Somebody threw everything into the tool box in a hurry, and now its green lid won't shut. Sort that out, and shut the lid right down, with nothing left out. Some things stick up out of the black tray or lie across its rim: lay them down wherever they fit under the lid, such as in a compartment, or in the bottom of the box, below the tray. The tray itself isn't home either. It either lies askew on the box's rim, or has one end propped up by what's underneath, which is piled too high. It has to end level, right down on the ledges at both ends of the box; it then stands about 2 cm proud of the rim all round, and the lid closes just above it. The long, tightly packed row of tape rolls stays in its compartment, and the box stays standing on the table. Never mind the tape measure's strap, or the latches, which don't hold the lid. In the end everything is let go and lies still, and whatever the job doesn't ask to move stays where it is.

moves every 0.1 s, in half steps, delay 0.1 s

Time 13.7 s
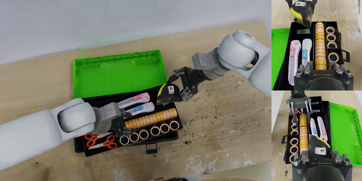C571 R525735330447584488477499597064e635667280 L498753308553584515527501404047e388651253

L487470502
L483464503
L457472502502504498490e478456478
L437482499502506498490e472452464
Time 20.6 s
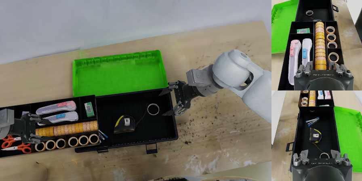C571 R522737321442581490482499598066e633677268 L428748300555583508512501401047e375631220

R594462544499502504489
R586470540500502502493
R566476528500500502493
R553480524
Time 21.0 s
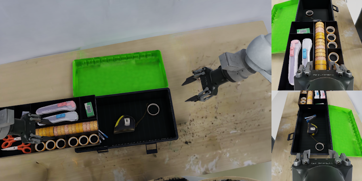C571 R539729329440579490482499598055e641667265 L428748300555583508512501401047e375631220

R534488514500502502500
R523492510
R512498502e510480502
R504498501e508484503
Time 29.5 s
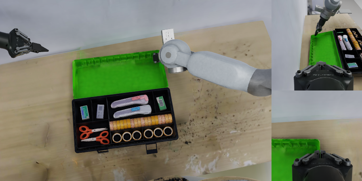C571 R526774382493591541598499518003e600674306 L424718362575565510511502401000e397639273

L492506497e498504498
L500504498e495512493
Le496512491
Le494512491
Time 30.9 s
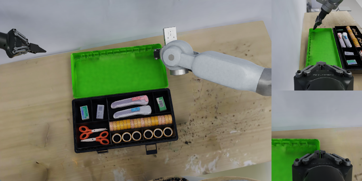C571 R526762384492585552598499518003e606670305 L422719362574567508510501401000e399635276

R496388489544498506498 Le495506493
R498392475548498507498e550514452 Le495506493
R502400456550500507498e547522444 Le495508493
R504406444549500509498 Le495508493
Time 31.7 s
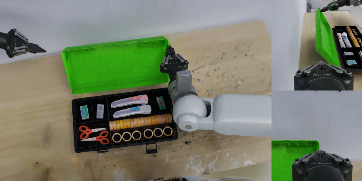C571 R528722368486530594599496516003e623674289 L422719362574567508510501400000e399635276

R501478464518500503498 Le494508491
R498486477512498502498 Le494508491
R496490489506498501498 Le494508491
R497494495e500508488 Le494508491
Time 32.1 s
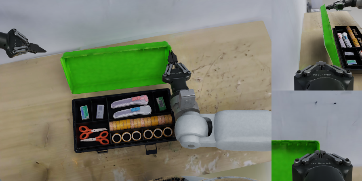C571 R529719363486521597599496515003e624677284 L422719362574567508510501400000e399635276

R496496499e500508488 Le494508491
R496496499 Le494508491
R496496499 Le494508491
R496496499 Le494508491
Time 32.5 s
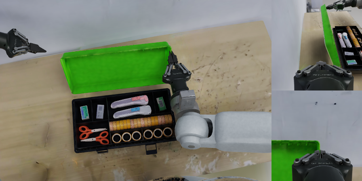C571 R528719362485521597599496516003e624678282 L423719362574567508510501400000e399635276

R496496499 Le494508491
R496496499 Le494508491
R496496499 Le494508491
R496498499 Le494508491
Le494508491
Le494508491
Le494508491
Le494508491
R500498500500500500524
R500498500500500500524
R502502500500502500518
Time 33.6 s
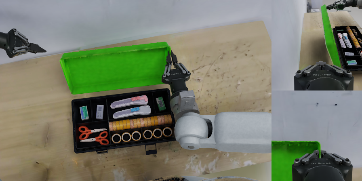C571 R528718362485520597599496516014e624678282 L423719362574567508510501400000e399635277

R506506503500502500505
R506506503
R506504501
R506502501
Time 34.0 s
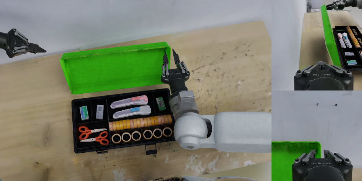C571 R528718362485520597599496516025e624678282 L423719362574567508510501400000e399634277

R504502501 L520502502
L538504503
R503498484 L581508501
R504494468e510514467 L611514502
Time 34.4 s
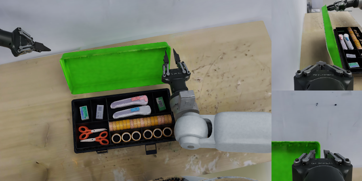C571 R528718362485520597599496516025e624678281 L428720364574567509511502401000e399633276

R514492460e521510455 L634508502e495494495
R525494462 L634504502e502504500
R557496486 L626496509
R584498505 L615500505
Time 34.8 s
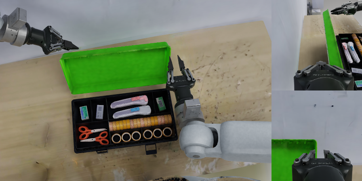C571 R533717356485520597599497516025e629677275 L452721366574567509511502401000e398630276

R603498515500500498515e572436452 L588490488
R603496515500500498515e566434449 L561482469
R592500511498502500525 L534468427e448484442
R573498510500500498517 L524460391e431484412
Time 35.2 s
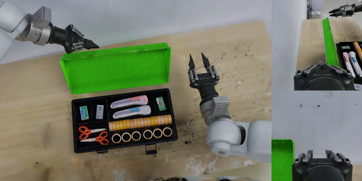C571 R552717358485521597599497516041e642665268 L467718364574567510511503401000e396628274

R544496506500500498515 L526464369
R530500503500500500508 L533472364
R510498502502500502505 L534492358
R506500501 L532508358e460516399
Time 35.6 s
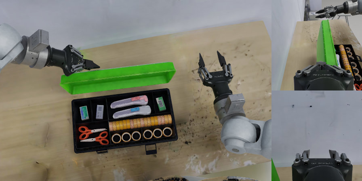C571 R561717359485520597599497516059e646657266 L471711338574567510511503401000e383625252

L530530361e469528405
L528542369
L526560379
L525574385
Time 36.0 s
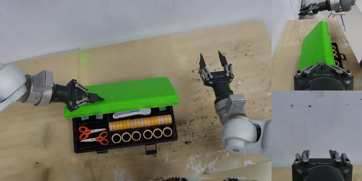C571 R561717359485520597599497516059e646657265 L474718316574567510510503401000e377628237

L520580402
L515580421e498528475
L508570445e501530486
L505558460
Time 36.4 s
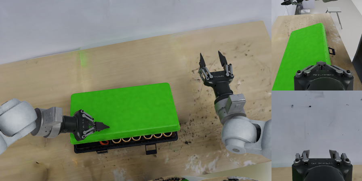C571 R561717359485520597599497516059e646657265 L478734298574567508509502400000e377632230

L501542482
L501536484
L500528488
L500526490
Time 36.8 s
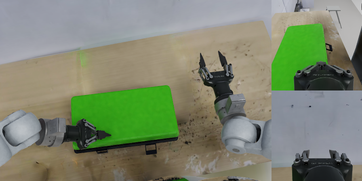C571 R561717359485520597599497516059e646657265 L478743294574567508510502400000e377635231

L501516492
L501508494
L501504496
L501504496
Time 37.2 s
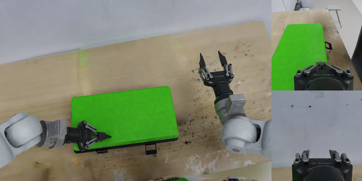C571 R561717359485520597599497516059e646657265 L478744294574566508510502400000e377636231

L501502496
L501502496
L499502496
L499502496
L499502496
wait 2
L491484496
L484466497
L454452506502500500514
L427448509502500498509
L395458515504496499520
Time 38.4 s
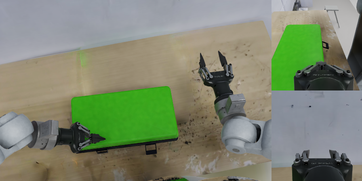C571 R561717359485520597599497516059e646657265 L471739291574567506509500400005e376632225

L381470517504496499514
L371474517502496498524
L368474518502496498517
L370476519504496499523
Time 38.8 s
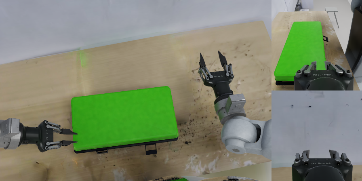C571 R561717359485520597599497516059e646657265 L448733291575565507510500400029e375627215

L373476517504496499516e502504478
L393480517504496501518e501506486
L412484516504496501511
L441486511502498498510
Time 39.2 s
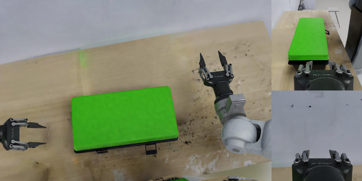C571 R561717359485520597599497516059e646657265 L425729292576564509511500401052e375627211

L457490512502498500505
L481490513
L496490511
L502492509
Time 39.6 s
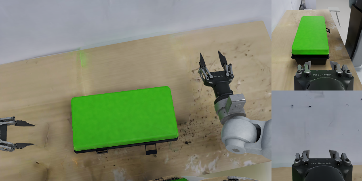C571 R561717359485520597599497516059e646657265 L418728293576565509512500401058e375627211

L500492510
L500492510
L502492509
L501494506
L501496504
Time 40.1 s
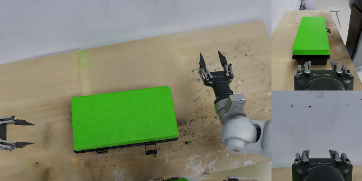C571 R561717359485520597599497516059e646657265 L418728293576564510512501401058e375627211

hold
hold
hold
hold
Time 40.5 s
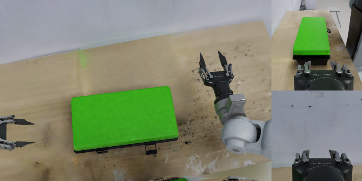C571 R561717359485520597599497516059e646657265 L418727294576564510512501401058e375627211

hold
hold
hold
hold
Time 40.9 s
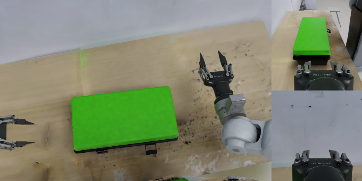C571 R561717359485520597599497516059e646657265 L418727294576564510512501401058e375627211

hold
hold
hold
hold
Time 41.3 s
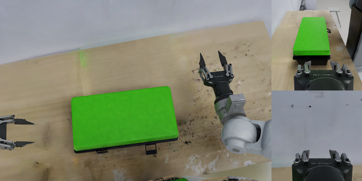C571 R561717359485520597599497516059e646657265 L418727294576564510512501401058e375627211

done
